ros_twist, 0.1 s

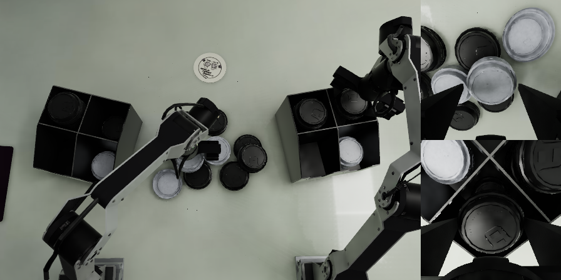R 412 -363 147, 0 0 -100, 58 81 0, 81. L 302 49 61, 0 0 -100, 1 100 0, 87. Camera 151 -2 856, 23 -1 -97, -2 -100 1

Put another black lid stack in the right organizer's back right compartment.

right_twist: {linear: {x: 0.001, y: 0.000, z: -0.034}, angular: {x: 0.00, y: 0.00, z: 0.00}}
right_gripper: {position: 0.071}
left_twist: {linear: {x: 0.006, y: -0.002, z: -0.023}, angular: {x: 0.00, y: 0.00, z: 0.00}}
left_gripper: {position: 0.088}
